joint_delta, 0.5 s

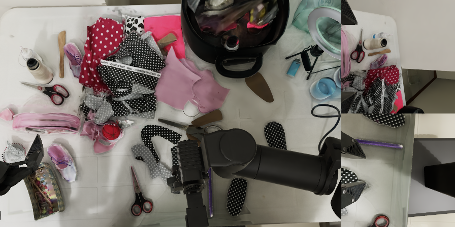R joints -34 -35 71 -113 37 -19 95, 193 -37 63, -22 -1 -97, 0 100 -1, 44. L joints 21 13 28 -155 -6 71 -48, 378 331 254, 80 -21 -56, -27 -96 -3, 108. Camera 224 0 1029, 18 -2 -98, -12 -99 0

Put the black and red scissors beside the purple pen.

R386744605724467485485501
